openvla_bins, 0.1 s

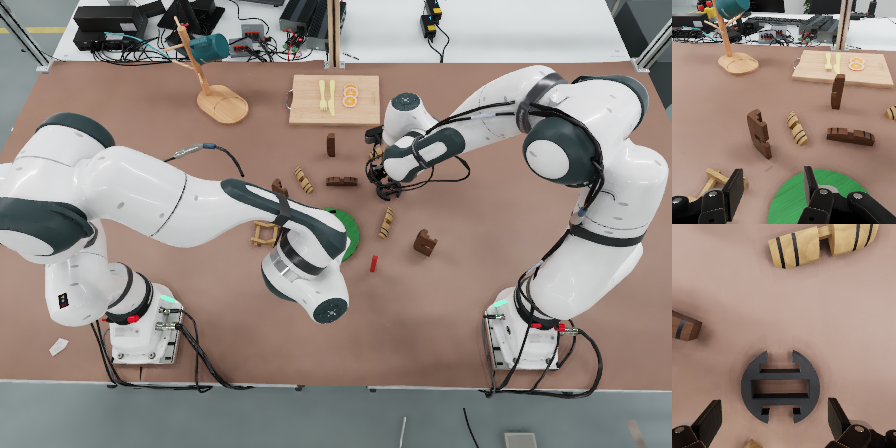R 172 -138 1257, 1 44 90, 93 -34 16, 89. L -82 -5 1033, -20 -48 85, 97 -21 12, 54. Camera 1123, -1 -44 -90

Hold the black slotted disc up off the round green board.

128 128 128 128 128 128 254 128 128 128 128 128 128 156
